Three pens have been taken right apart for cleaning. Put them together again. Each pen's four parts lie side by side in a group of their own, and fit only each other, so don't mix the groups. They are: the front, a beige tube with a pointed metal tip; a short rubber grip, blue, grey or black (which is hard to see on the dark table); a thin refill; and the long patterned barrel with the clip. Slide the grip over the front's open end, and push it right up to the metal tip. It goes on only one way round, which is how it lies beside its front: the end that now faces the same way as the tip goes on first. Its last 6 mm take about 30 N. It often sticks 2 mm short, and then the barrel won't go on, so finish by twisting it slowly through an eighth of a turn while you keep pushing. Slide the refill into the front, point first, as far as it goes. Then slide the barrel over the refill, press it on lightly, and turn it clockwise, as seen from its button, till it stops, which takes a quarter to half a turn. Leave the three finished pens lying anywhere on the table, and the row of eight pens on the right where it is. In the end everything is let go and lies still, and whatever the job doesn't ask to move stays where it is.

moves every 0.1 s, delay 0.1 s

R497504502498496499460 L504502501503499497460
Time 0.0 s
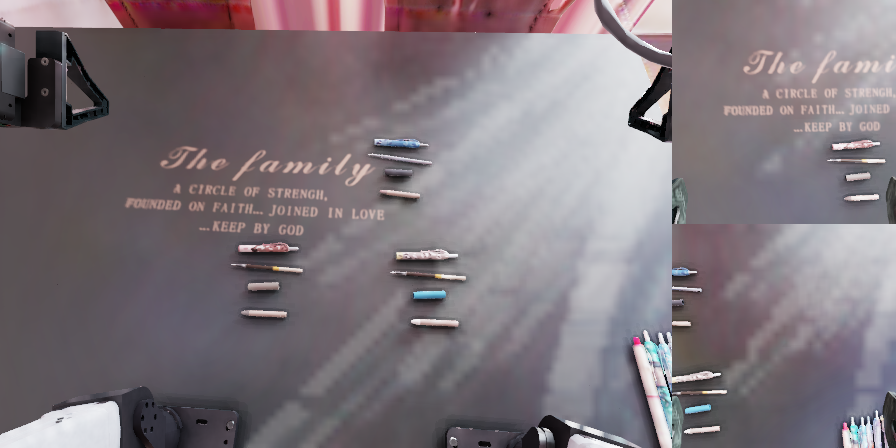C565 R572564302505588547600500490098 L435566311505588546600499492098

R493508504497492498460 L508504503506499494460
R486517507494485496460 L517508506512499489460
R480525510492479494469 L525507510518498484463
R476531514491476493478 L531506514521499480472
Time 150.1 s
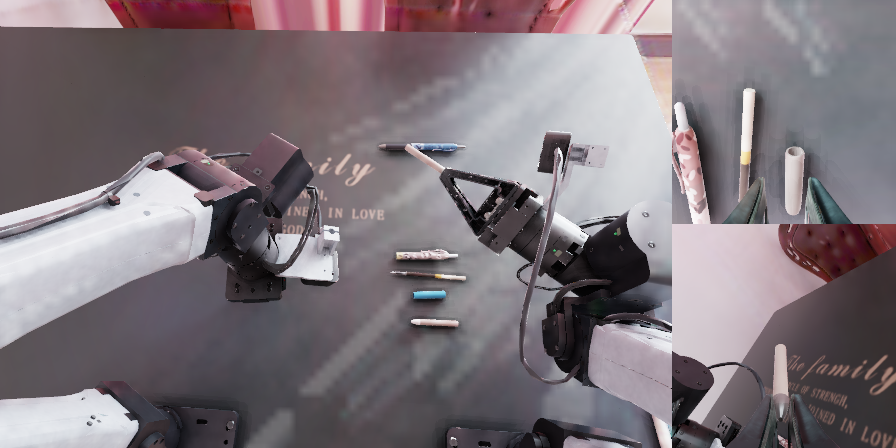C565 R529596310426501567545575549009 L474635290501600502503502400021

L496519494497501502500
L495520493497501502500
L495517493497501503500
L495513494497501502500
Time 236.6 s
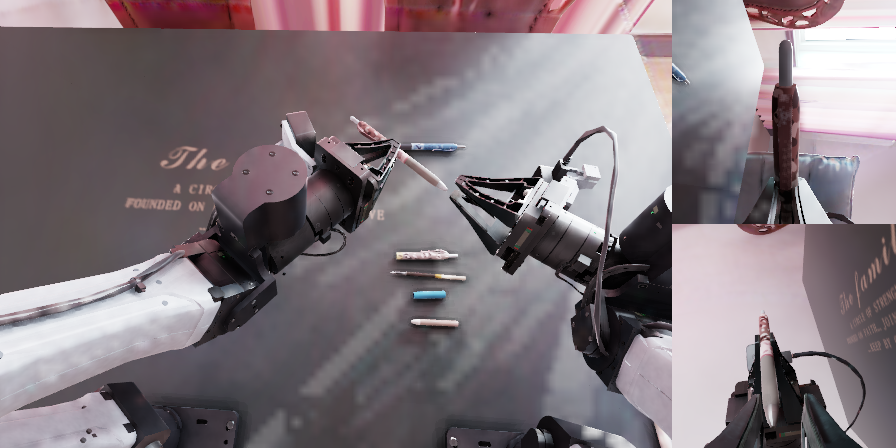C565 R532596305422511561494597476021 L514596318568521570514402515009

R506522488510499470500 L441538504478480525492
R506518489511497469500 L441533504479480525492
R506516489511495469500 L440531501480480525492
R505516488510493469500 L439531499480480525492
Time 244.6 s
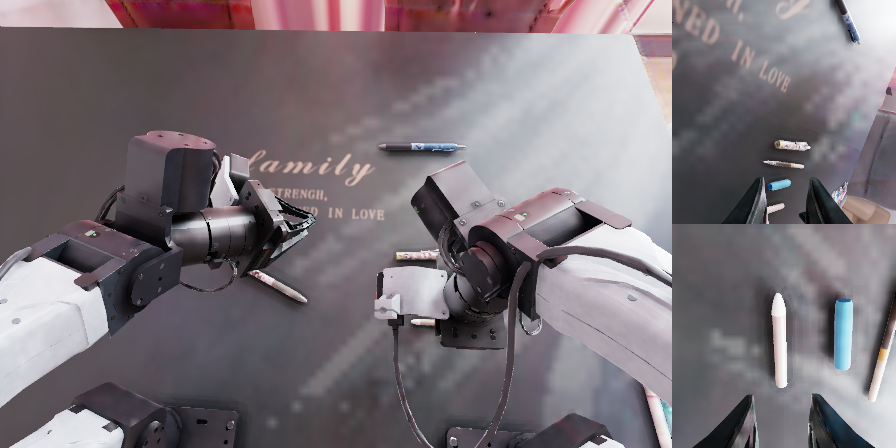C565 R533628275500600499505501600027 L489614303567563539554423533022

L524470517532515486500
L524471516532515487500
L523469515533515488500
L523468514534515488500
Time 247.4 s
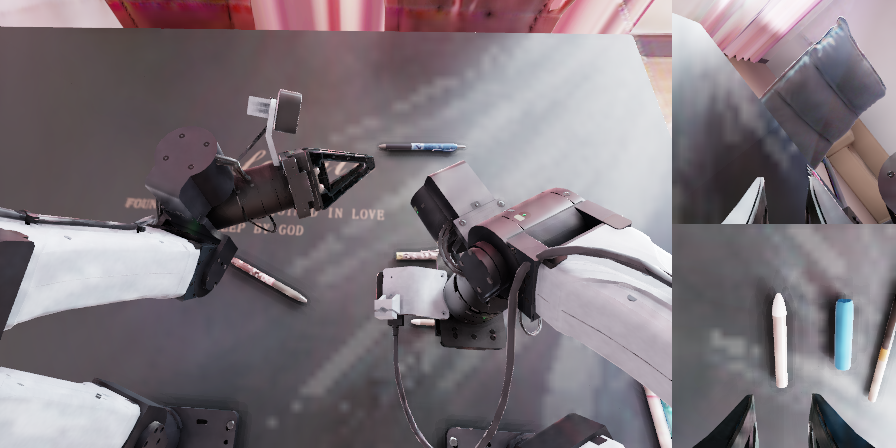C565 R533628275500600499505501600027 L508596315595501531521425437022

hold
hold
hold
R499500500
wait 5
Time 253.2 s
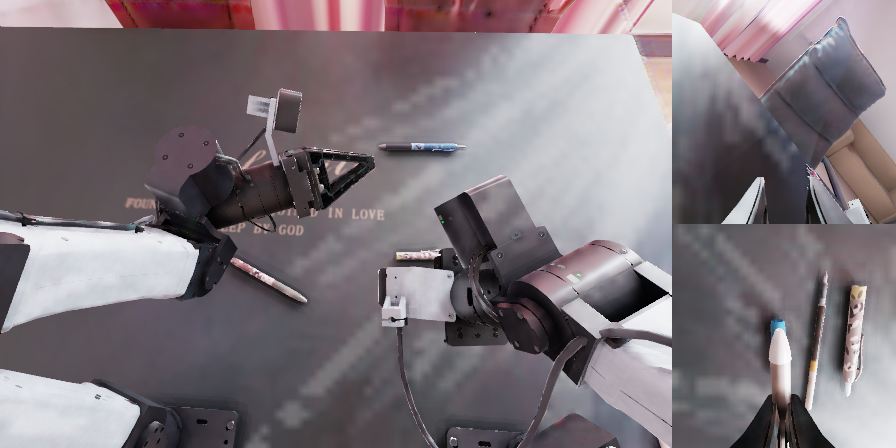C565 R531624282487595528498471596007 L508596315595501531522425438022

R498473531526492504493
R496472533527492504493
R495471534529493504493
R495469535530494505493
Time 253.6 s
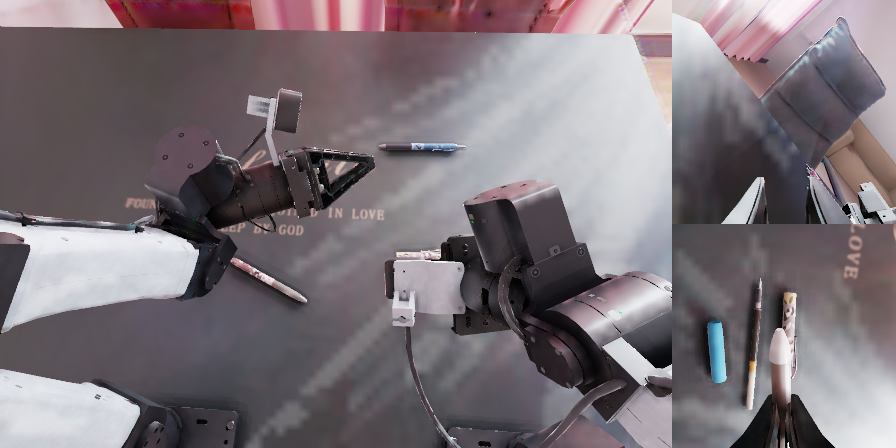C565 R531620288481587545495453588007 L508596315595501531522425438022

R494468536531494505493
R493465538532495505493
R491463538532495505493
R490461538533495505493
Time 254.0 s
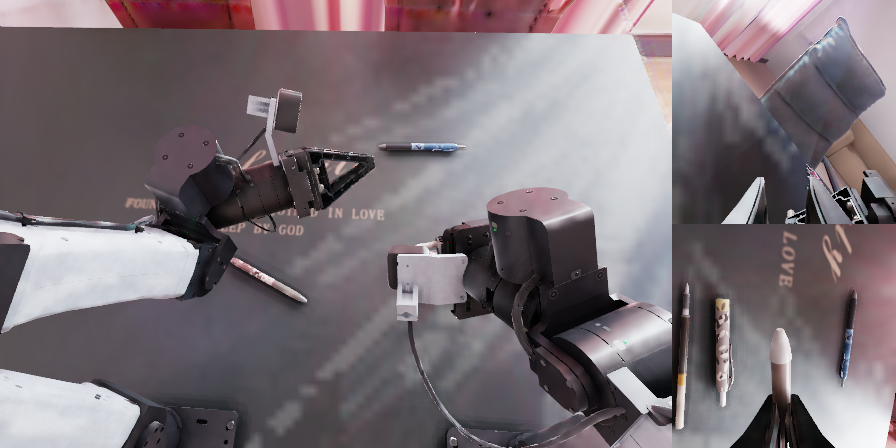C565 R530616297475572565493431572007 L508596315595501531522425438022

R491458538535496505493
R491457537535497505493
R490456537536498505493
R490453536537499505493
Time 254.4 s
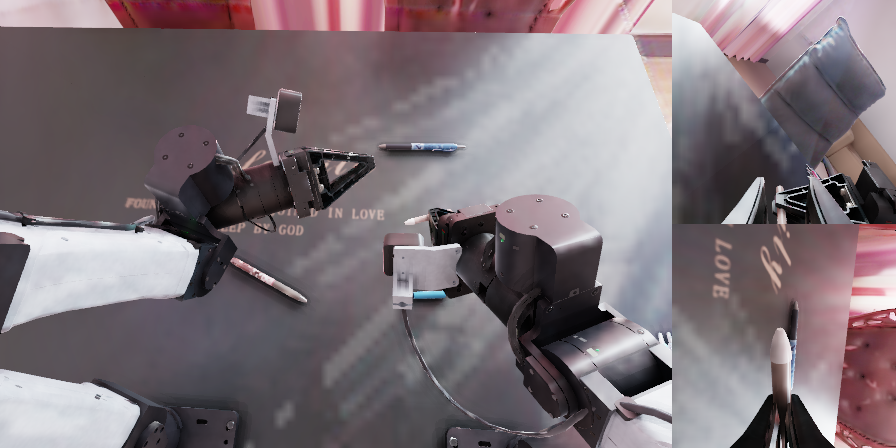C565 R528612305470553579493416554007 L508596315595501531522425438022

R490451534537500505493
R494451528532501505493
R493449524531502505493
R493451520530502505493
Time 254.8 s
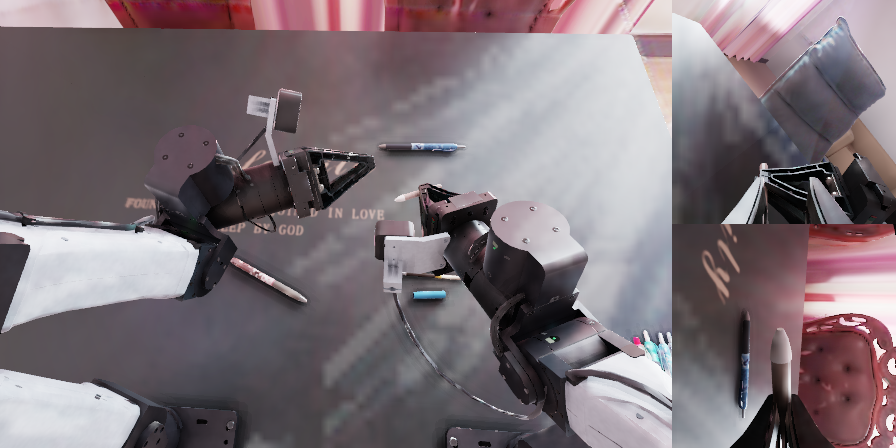C565 R525609313468534588494406534007 L508596315595501531522425438022

R494458517527502504493
R497461514524503503493
R497460511522503504493
R495462509519503504493
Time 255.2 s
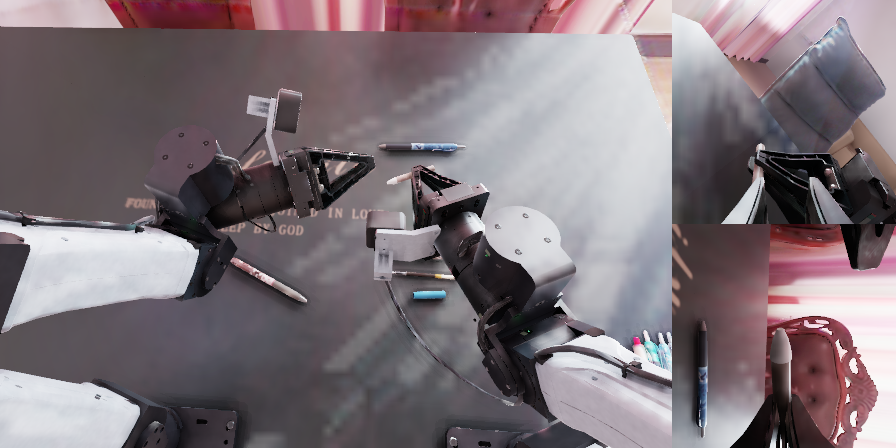C565 R522605317467520592495402519007 L508596315595501531522425438022

R495468507516503503493
R495471506515503503493
R497473505513504502493
R500474505512504502493
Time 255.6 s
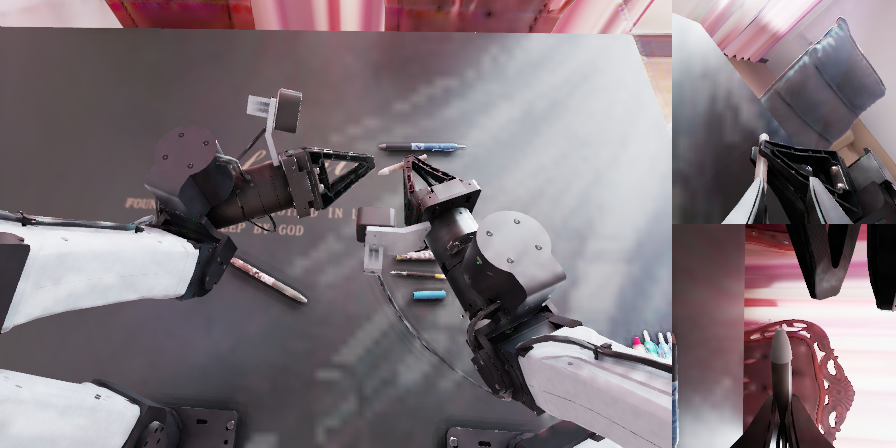C565 R519602318466512593497401511007 L508596315595501531522425438022

R503475504510504503493
R504478504509503502493
R504480504507503502493
R503482503507503502493
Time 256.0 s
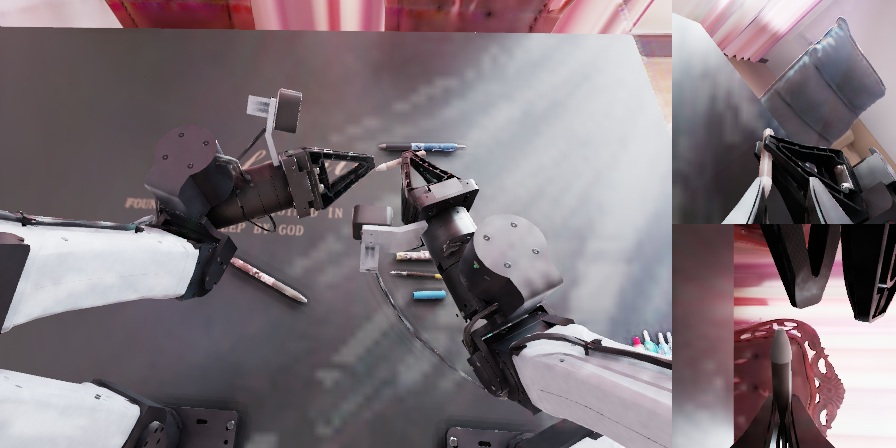C565 R519600318467508594497400507007 L508596315595501531522425438022

R503484503506502502493
R502486503505501502493
R501490502503501501493
R500493502
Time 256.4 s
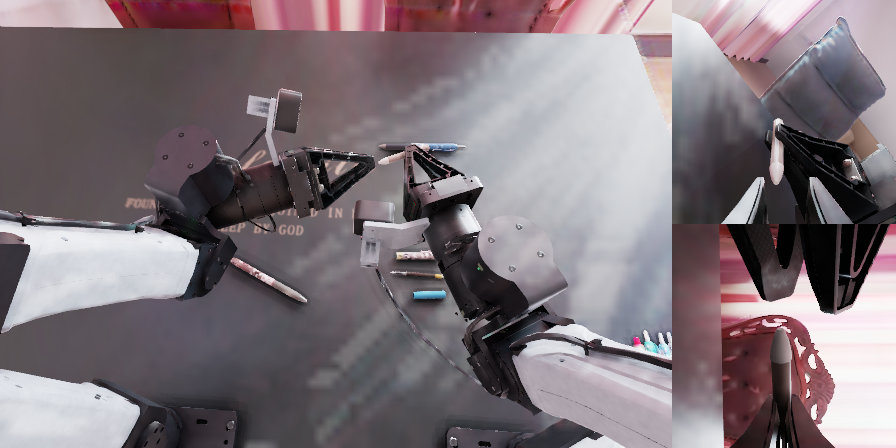C565 R520598319468504595498400503007 L508596315595501531522425438022

R500495501
R500497501
hold
hold
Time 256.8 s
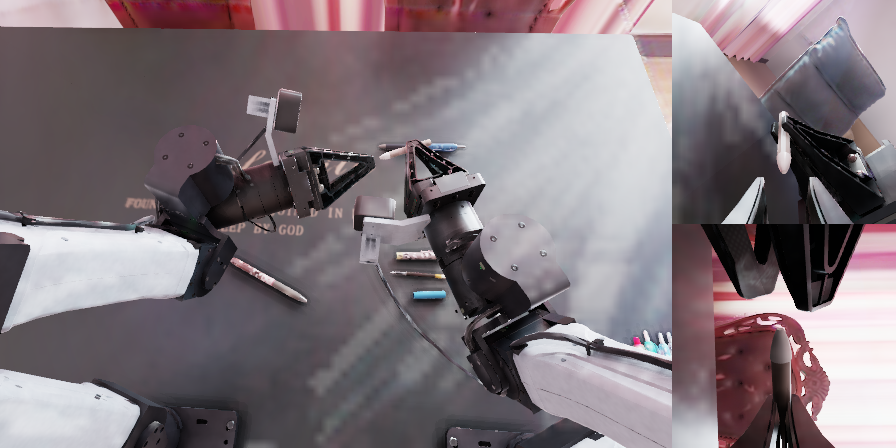C565 R520596319469501595499400501007 L508596315595501531522425438022

hold
R500502500
R500502500
R499502500
R500502500
R500502500
R500502500
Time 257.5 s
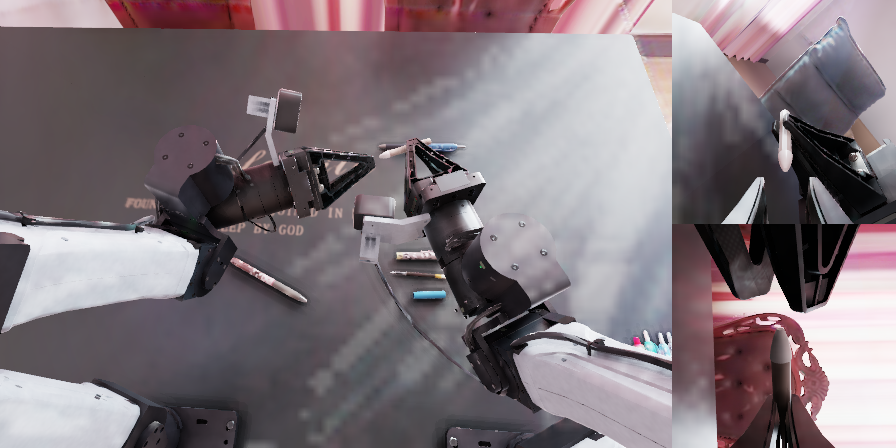C565 R520596319469501595499400501007 L508596315595501531522425438022

R500502500
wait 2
R497501498
R495500496500502501493
R492500495
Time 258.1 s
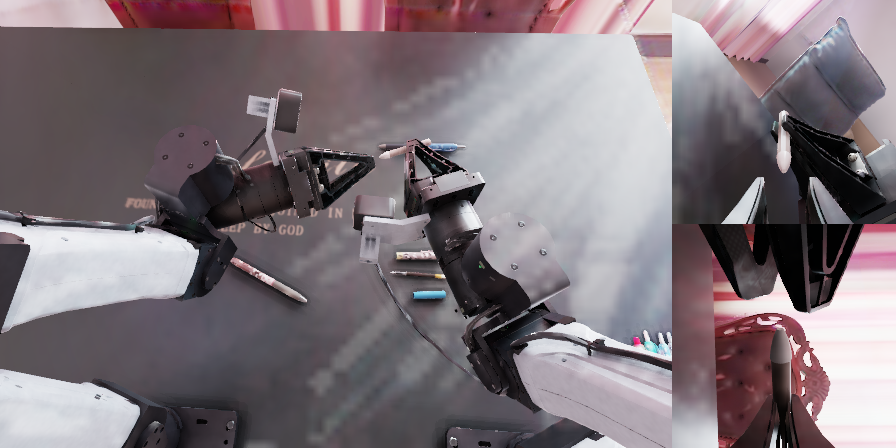C565 R520596319469502595499400501007 L508596315595501531522425438022

R492500495
R497500498
R498500499
R497500499
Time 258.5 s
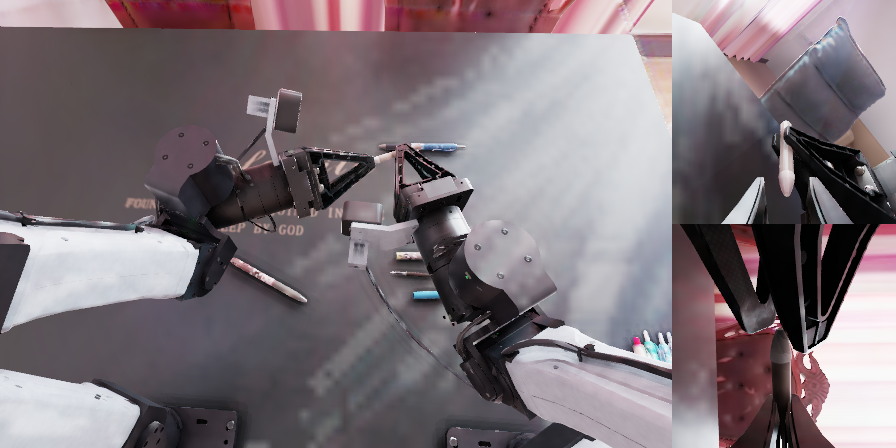C565 R517596318470502595499400501007 L508596315595501531522425438022

R495500498
R495500499
R497501500
hold
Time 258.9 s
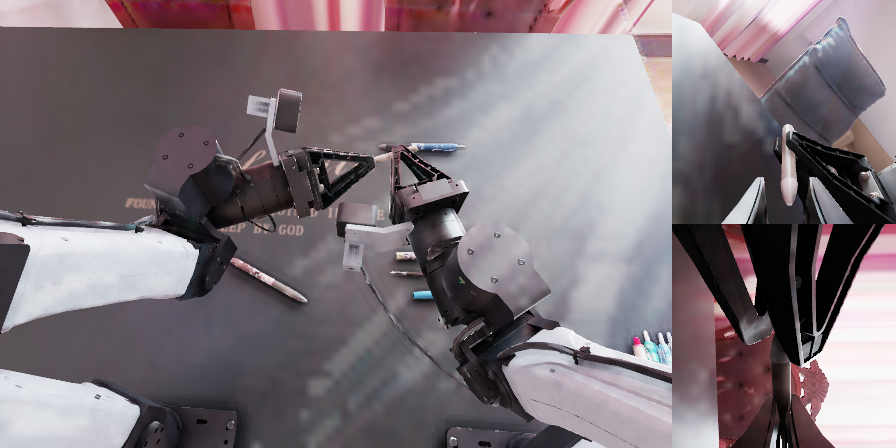C565 R515596317470501595499400501007 L508596315595501531522425438022

hold
hold
hold
hold
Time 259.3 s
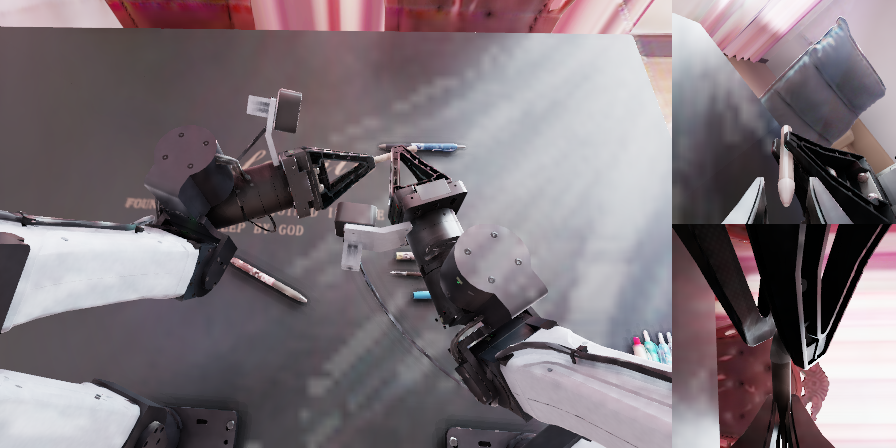C565 R515596317471502596499400501007 L508596315595501531522425438022

hold
R500497500
R500497500
R500498500
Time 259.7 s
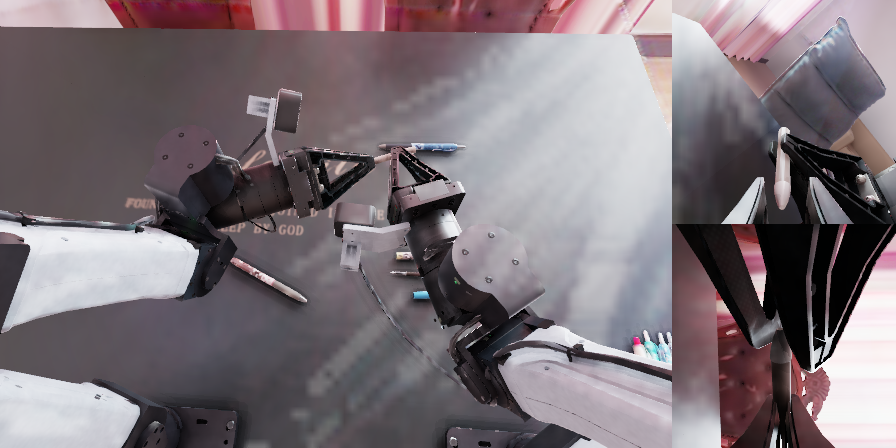C565 R515596317471502596499400502007 L508596315595501531522425438022

hold
hold
hold
hold
L500500500500500500478
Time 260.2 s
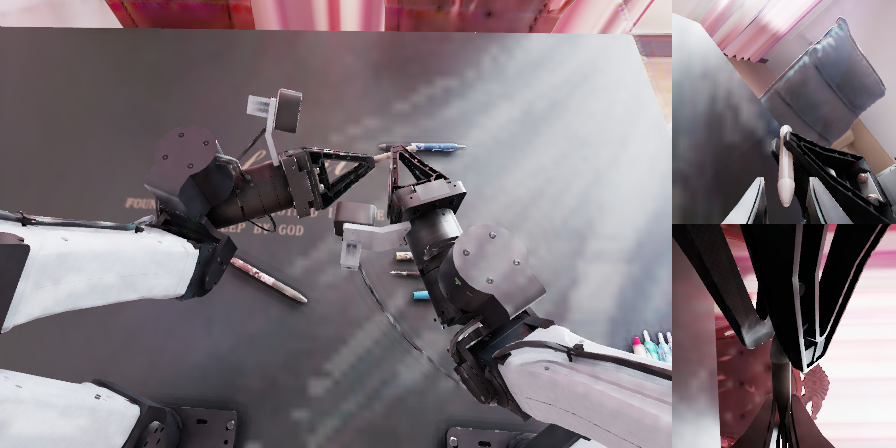C565 R515596317471501596500400501007 L508596315595501531522425438022

L500500500500500499478
L500500500500500500492
L500500500500500500492
L501500500500500500492
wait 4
R500500500500500499516
R500501500500500499516
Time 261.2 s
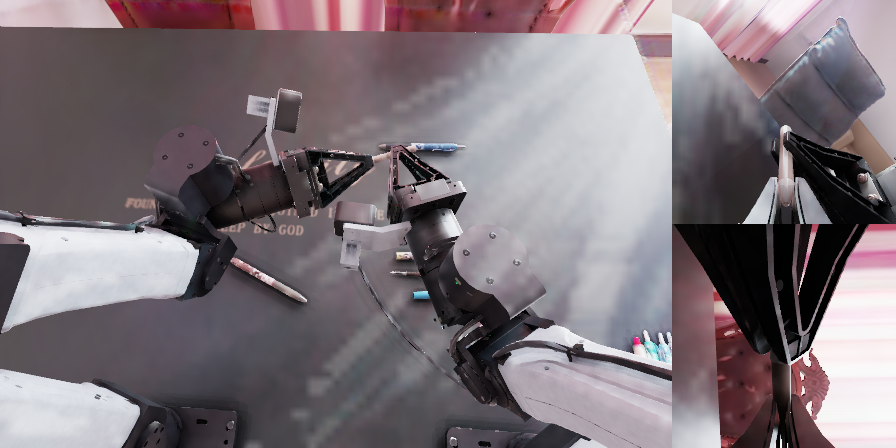C565 R515596317471501596500400501008 L508596315595501531521425437009

R500501500500500499514
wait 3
R502500491
R505501483
R508503478496500498500
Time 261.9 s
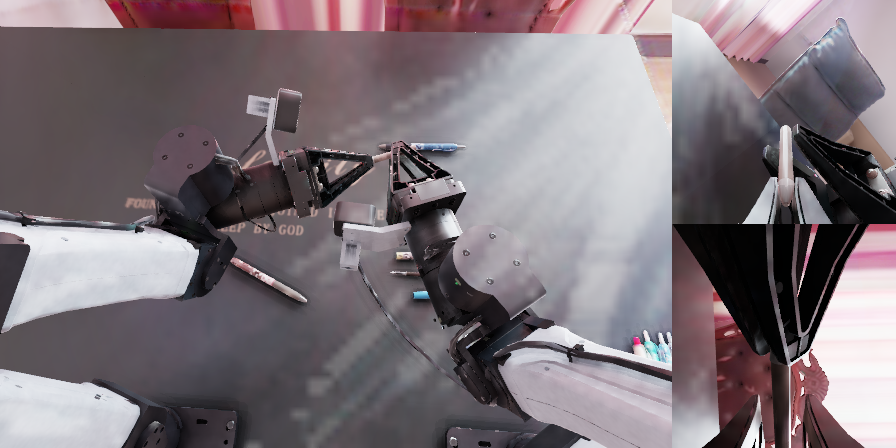C565 R515595317471500596500400500022 L508596315595501531521425437009

R511509477491500496500
R511517479483500493500
R511530479475500491500
R511540480469500489500
